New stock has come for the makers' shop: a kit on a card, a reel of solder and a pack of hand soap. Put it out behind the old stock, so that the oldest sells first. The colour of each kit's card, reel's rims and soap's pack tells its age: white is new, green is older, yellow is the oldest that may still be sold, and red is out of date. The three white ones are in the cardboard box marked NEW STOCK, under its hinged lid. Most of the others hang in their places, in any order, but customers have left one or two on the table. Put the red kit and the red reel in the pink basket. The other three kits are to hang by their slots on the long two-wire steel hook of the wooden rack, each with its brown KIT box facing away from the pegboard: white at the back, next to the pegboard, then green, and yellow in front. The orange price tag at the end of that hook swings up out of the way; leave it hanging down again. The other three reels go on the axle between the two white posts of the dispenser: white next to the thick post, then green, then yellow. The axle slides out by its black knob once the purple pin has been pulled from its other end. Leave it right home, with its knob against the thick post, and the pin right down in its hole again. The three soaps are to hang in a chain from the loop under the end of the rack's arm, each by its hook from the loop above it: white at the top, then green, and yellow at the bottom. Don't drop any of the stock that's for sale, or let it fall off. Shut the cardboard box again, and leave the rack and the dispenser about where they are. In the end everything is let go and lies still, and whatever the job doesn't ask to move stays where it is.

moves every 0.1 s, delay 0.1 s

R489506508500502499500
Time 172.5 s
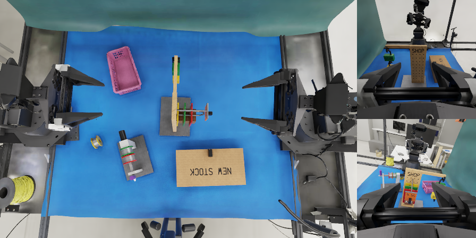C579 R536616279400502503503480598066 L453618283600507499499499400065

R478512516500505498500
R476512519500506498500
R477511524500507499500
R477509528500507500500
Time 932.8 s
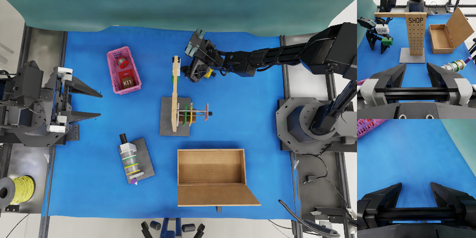C579 R504688340439571536545493589060 L448630282590544496496499400042

R509485502494506484500
R510484501492505484500
R509483500490504485500
R509482498489503485500
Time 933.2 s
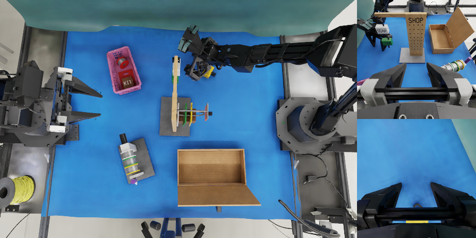C579 R510687339460586531548491587060 L448630282590544496496499400042

R509481499488503485500
R509481499489503486500
R510482498489503485500
R511484497489503485500
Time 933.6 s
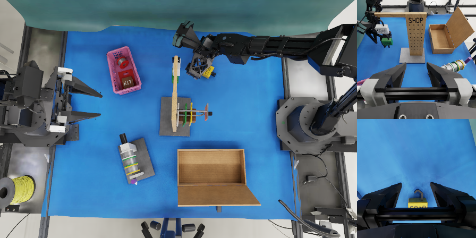C579 R515684336480596517549494587060 L448630282590544496496499400042

R513487496488502484500
R514489497489502485500
R513491498490502487500
R511492499492502489500
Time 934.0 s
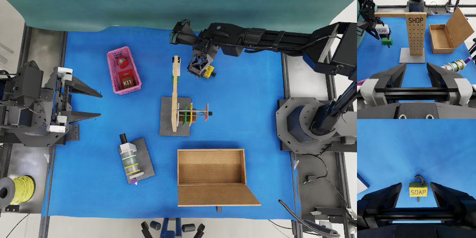C579 R521681332499600503550497587060 L448630282590544496496499400042

R508492500494502492500
R506493502496502494500
R505492503496502495500
R505493503496502494500
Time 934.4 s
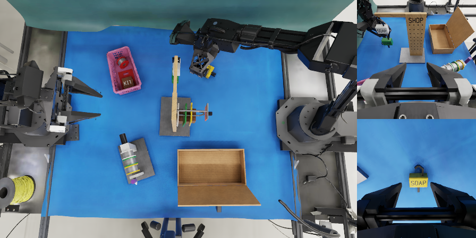C579 R524680330510599496550499586060 L448630282590544496496499400042

R505493503496502495500
R504493504497502496500
R501494505
R500495506
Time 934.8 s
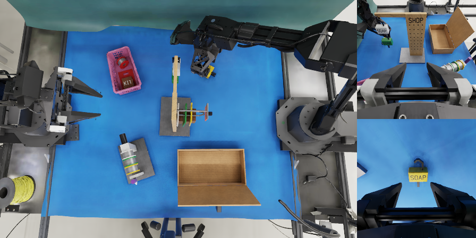C579 R526680329516598491551500586060 L448630282590544496496499400042

R498496506
R498496506
R498495506
R498495506
R498495506
R498496506
R498495506
R498495506
R498496505
R498497504
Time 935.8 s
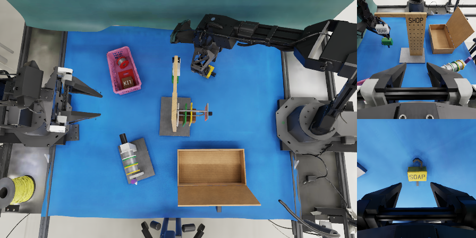C579 R526679330515598491552500586060 L448630282590544496496499400042

R499499502
hold
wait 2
R502507500500500500506
R503514499501499501506
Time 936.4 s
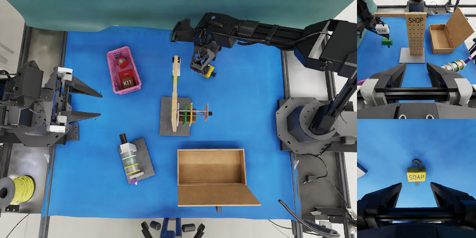C579 R526679331515599492552500586062 L448630282590544496496499400042

R505519498
R507521496
R505516496
R505514497
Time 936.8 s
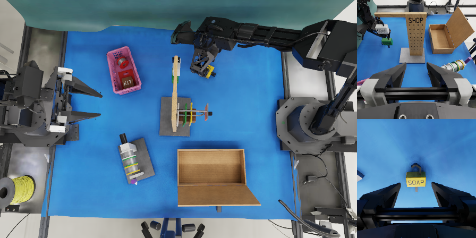C579 R526684331513599493552499586065 L448630282590544496496499400042

R506513496
R506513496
R506513496
R506513496
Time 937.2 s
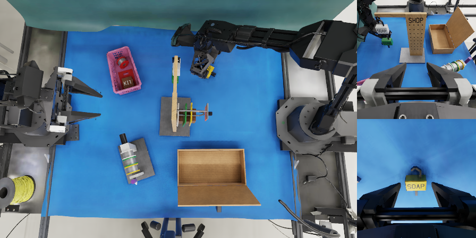C579 R526687331513599493552499586065 L448630282590544496496499400042

R506513495
R506510496
R505508496
R505506496
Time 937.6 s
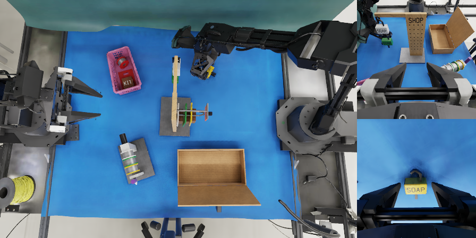C579 R526689331513599493552499586065 L448630282590544496496499400042

R504505496499500499500
R503504497
R503504497
R504504497
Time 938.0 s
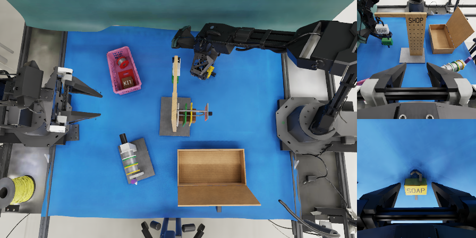C579 R526689331513599493552499586065 L448630282590544496496499400042

R504504497
R505504497
R505504497
R504503497
R504503497
R502502498
R501502498
R502502498
R501501498
R502502498
R502502499
R501501498
R502502498
R501501498
hold
R502501499
R501501499
R501501498
R501502498
R501501499
hold
R501501498
R502501498
R502502498500499500492
R501501499500499500492
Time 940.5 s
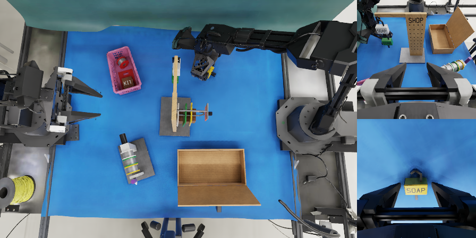C579 R527690330513599493552499586063 L448630282590544496496499400042

R501501499500499500484
R500499500500500500484
R500500499500500500484
R501500499500500500484
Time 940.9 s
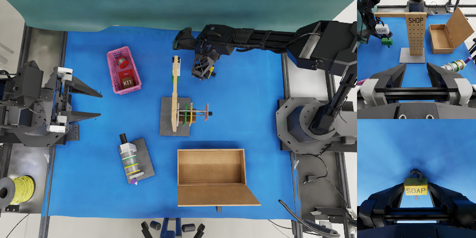C579 R527690330513599493552499586044 L448630282590544496496499400042

R500499499500500500484
R501500499500500500492
R501500499500500500492
R501500499500500500492
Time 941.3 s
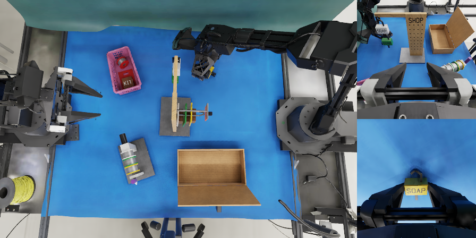C579 R527690330513599493552499586044 L448630282590544496496499400042

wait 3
R497487502502500502490
R493475505503500504490
R482473511508501509490
R471474518512501514490
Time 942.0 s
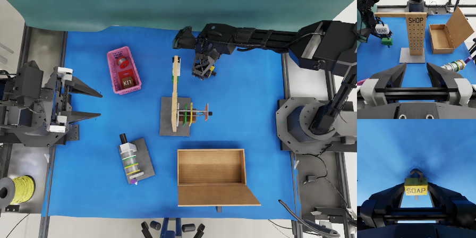C579 R526687331511599495552499585044 L448630282590544496496499400042

R463478523514501518490
R460479523515501520490
R461480523515501520490
R462480522515500521490
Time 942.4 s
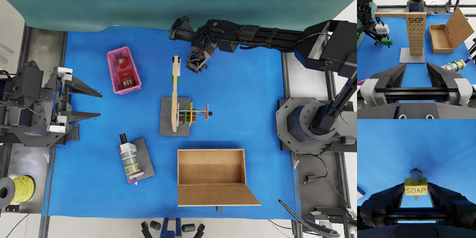C579 R516684339492599510554496584044 L448630282590544496496499400042

R464482520514500521490
R468484518514500520490
R471486515513501520490
R472486512513500520490
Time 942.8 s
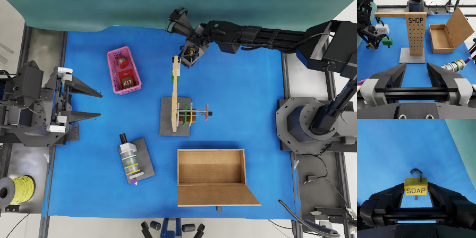C579 R506682346471593525556496583044 L448630282590544496496499400042

R474486508513500520490
R475486505513500521490
R477486500512499521490
R479485496510497522490
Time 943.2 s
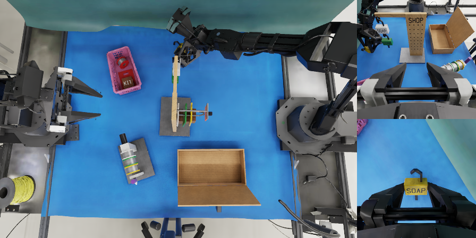C579 R499681349453580537559497581044 L448630282590544496496499400042

R485485491508496523490
R490484488507495524490
R497484484505493523490
R502484482503490522490
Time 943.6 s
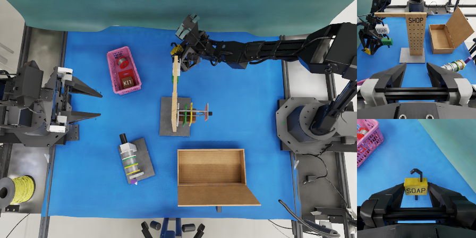C579 R496680345433563539554506584044 L448630282590544496496499400042

R510485480500488520490
R515486480498487519490
R517487476498486518490
R516489472497486517490
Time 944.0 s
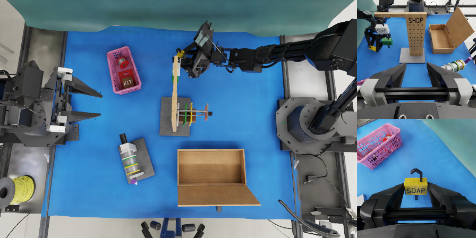C579 R501678338416547527540518590044 L448630282590544496496499400042

R512491469496485516490
R508492468495485516490
R503497469495486514490
R501502471495488512490
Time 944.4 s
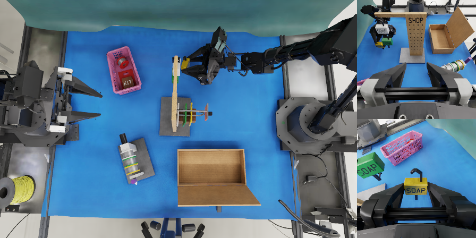C579 R504675328406531510519528594044 L448630282590544496496499400042

R499503475495491510490
R498503481496493508490
R497503484498494506490
R497503486499495505490
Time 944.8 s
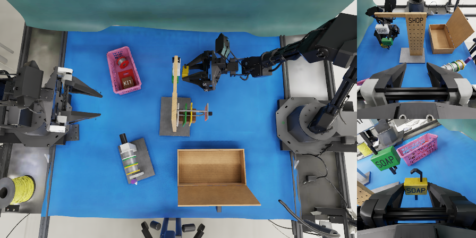C579 R503676323402521501508534594044 L448630282590544496496499400042

R497502487499496505490
R496501486499496505490
R495501487498496505490
R495501487499496505490
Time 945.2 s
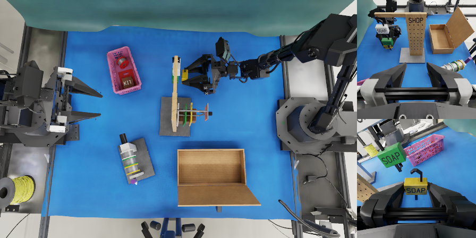C579 R503676319401516497503535594044 L448630282590544496496499400042

R496500491499497503490
R496499494500498502490
R497499497
R497499497
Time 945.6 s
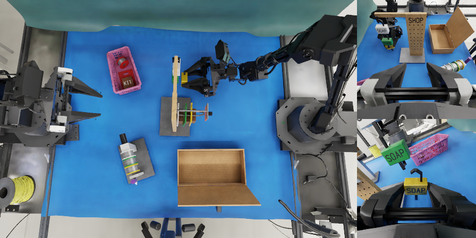C579 R502677318401515496501536593044 L448630282590544496496499400042

R497499497
R497498497
R497498497
R497499498
R498499499
R498499499
R498499498
R498499498
R498499498
R498499498
R498499498
R498499498
R498499498
R498499498
R498499498
hold
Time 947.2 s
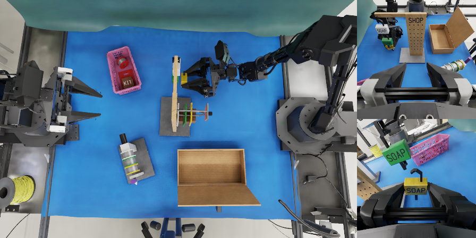C579 R502676317401514495500536593044 L448630282590544496496499400042

hold
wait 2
R493500501
R487499501501501499490
R489500500
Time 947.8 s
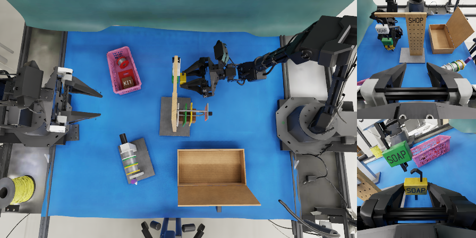C579 R500676317401514495500535594044 L448630282590544496496499400042

R490500500500502499490
R491500501
R491500502500503499490
R492500502
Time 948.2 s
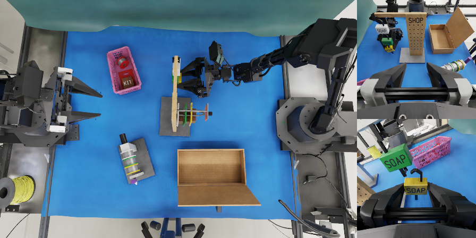C579 R496676317401514497502534594044 L448630282590544496496499400042

R495497499
R497494497
R499494498
R500494499
